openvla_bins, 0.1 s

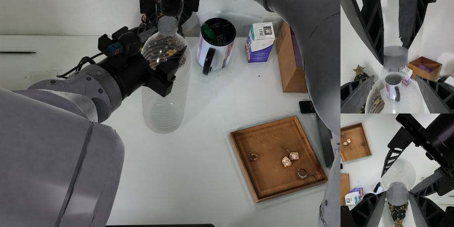R -4 -144 660, -3 47 88, -100 3 -5, 31. L -5 -120 706, 60 -55 58, 78 57 -26, 62. Camera 847, 4 -47 -88

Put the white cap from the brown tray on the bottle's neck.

128 128 129 126 139 149 60 128 128 127 129 128 129 181
